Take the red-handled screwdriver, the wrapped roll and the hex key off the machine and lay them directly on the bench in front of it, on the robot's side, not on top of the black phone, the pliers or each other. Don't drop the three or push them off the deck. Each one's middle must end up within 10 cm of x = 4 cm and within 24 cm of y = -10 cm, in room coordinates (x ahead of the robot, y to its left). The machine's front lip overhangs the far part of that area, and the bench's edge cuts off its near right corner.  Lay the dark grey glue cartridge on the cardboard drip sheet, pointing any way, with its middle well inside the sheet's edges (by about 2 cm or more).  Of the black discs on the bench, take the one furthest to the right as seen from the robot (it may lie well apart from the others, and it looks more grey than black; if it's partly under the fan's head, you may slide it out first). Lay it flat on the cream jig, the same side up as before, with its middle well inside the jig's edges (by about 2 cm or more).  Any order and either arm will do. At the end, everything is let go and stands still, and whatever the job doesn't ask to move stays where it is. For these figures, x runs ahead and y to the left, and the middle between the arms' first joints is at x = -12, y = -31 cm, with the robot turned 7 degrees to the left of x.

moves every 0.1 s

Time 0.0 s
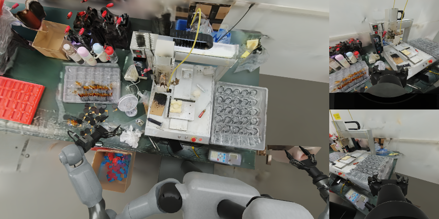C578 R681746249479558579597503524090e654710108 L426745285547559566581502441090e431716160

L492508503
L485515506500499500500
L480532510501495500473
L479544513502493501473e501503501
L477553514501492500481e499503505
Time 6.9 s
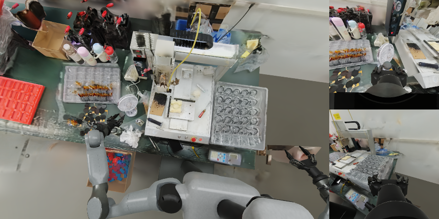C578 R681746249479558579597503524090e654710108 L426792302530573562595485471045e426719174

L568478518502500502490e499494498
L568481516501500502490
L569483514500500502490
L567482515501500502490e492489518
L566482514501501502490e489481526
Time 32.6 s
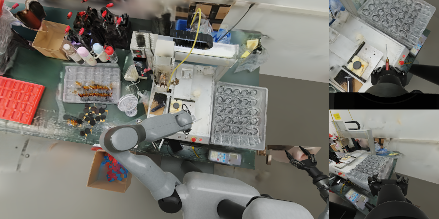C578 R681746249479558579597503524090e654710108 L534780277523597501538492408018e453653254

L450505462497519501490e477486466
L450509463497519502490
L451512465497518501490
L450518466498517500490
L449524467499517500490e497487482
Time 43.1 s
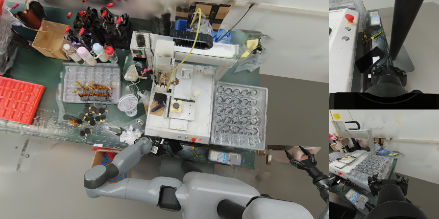C578 R681746249479558579597503524090e654710108 L502832234550585483467501406013e420703206

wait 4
L498492500
L497484501
L494473501
L493466502
L490466502
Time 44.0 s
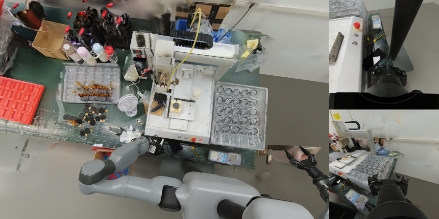C578 R681746249479558579597503524090e654710108 L499821236551585484467501405013e421686215

L490469500
L492476500
L494482501e511469512
L498490499
L500497499
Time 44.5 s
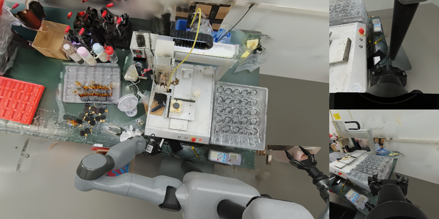C578 R681746249479558579597503524090e654710108 L495812237550585483467501406013e426670222

L502499497
L501499498
L501499498
L501499498
hold
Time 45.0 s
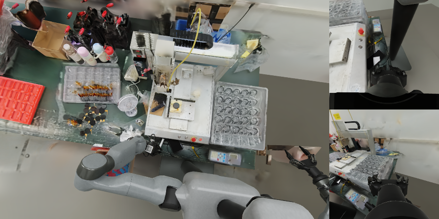C578 R681746249479558579597503524090e654710108 L495812237550585483467501406013e426670222

hold
hold
hold
hold
hold
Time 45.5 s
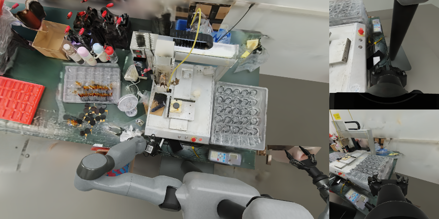C578 R681746249479558579597503524090e654710108 L496812236550585483467501406013e426670222

hold
hold
hold
hold
hold
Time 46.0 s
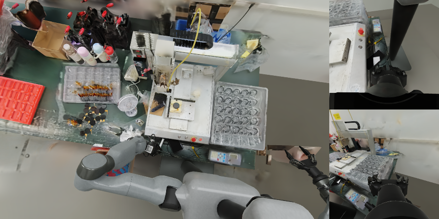C578 R681746249479558579597503524090e654710108 L496812236550585483467501406013e426669222

done
